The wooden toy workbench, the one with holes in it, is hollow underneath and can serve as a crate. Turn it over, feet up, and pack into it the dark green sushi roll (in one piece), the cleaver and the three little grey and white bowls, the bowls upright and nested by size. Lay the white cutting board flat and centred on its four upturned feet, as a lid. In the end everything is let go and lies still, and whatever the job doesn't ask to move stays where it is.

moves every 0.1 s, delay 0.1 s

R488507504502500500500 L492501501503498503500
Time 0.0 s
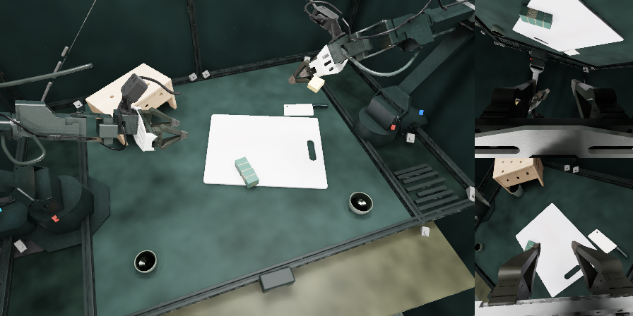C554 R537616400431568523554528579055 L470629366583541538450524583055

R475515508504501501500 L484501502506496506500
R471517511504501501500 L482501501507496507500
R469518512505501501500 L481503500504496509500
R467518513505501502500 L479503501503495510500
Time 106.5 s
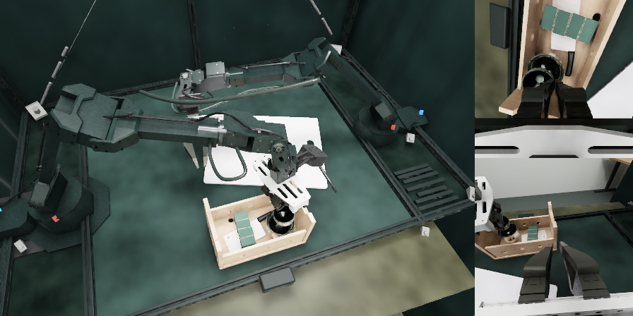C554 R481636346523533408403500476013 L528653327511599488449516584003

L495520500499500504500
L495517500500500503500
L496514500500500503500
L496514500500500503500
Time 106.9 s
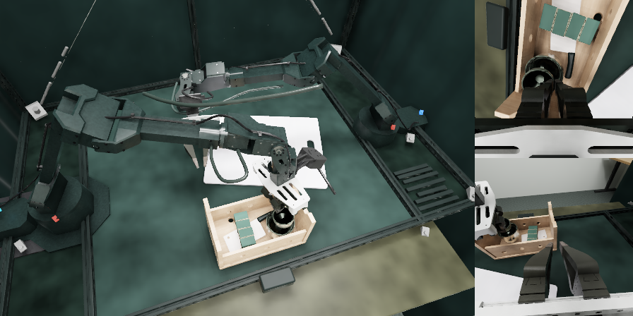C554 R481636346523533408403500476013 L528655327511599487449517584003

L496513500500500503500
L496513500500500503500
L496510499500500503500
L497507499
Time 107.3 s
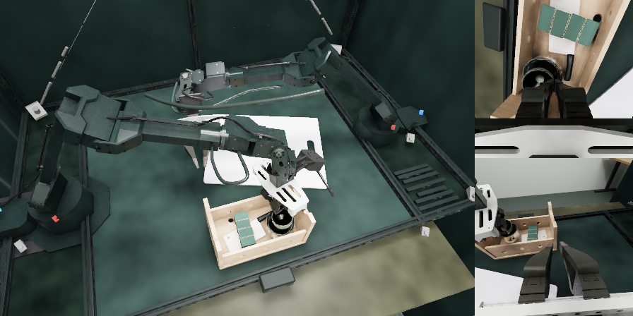C554 R481636346523533408403500476013 L527657327509599487448516584003

L498503499
hold
hold
hold
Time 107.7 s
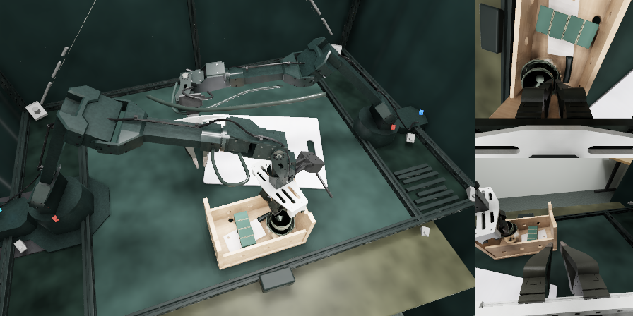C554 R481636346523533408403500476013 L527658327508599487448515584003

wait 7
L500500500500500500514
L500501500500500500511
L500500500500500500507
hold
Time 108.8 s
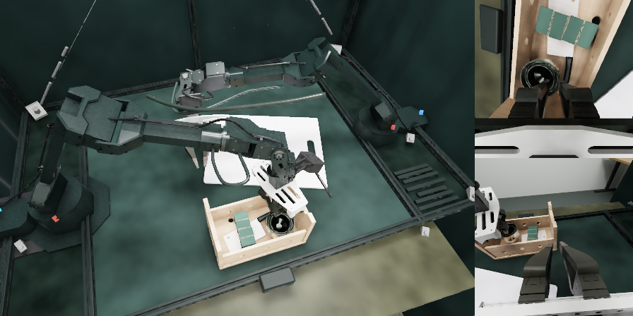C554 R481636346523533408403500476013 L527658327508599487448515584014

hold
hold
L500484500
L500468501
L501458501
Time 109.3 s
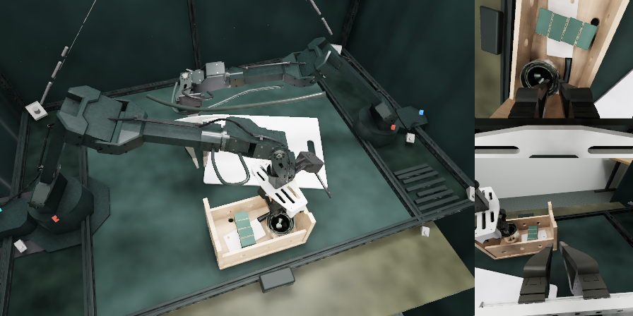C554 R481636346523533408403500476013 L526654326505599487448514584014

L503454501
L503464501500500497500
L503475502500500496500
L503484502500500496500
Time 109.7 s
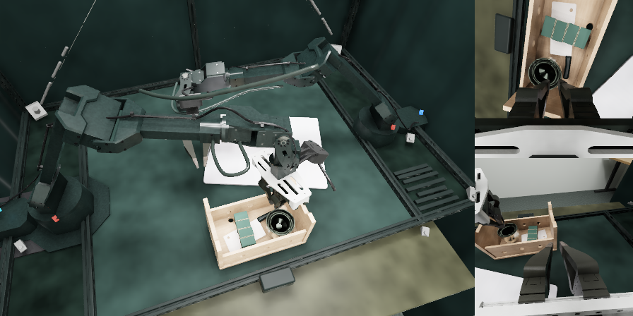C554 R481636346523533408403500476013 L525648326504599487448514584014

L503486502501500496500
L503487502500499497500
L503488502500499497500
L503490502
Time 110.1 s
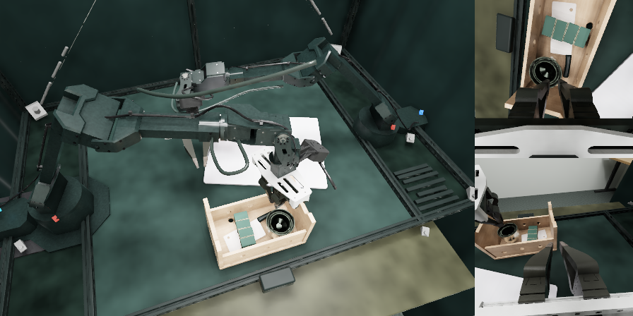C554 R481636346523533408403500476013 L526645326506599487448515584014

L502493502
L501496502
L501498502
hold
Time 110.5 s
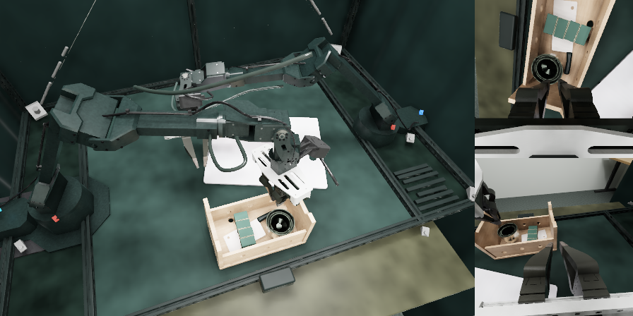C554 R481636346523533408403500476013 L526644327508599487448515584014

hold
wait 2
R513504506505501500500
R526509512511502501500
R525506511511502502500
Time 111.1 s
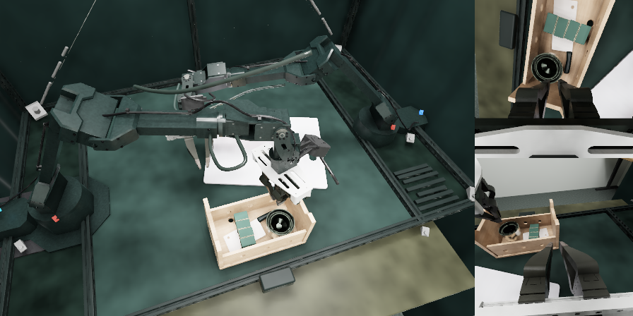C554 R485639348522538410403501476013 L526644327508599487448515584014

R527506513512503502500
R532511516513503501500
R533510517514503501500
R533512518515503500506
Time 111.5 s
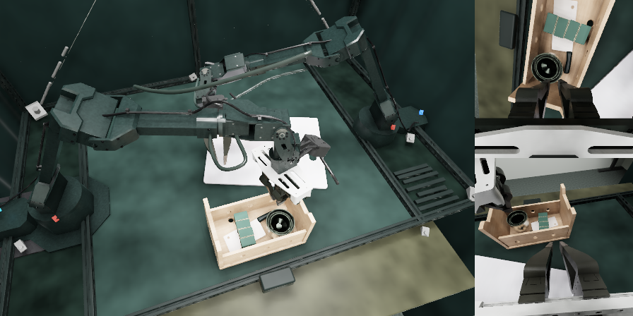C554 R495641352518551416402502480013 L526644327508599487448515584014

R534513519515503500506
R533513518514503501500
R534514518515503501500
R536515518516502501500
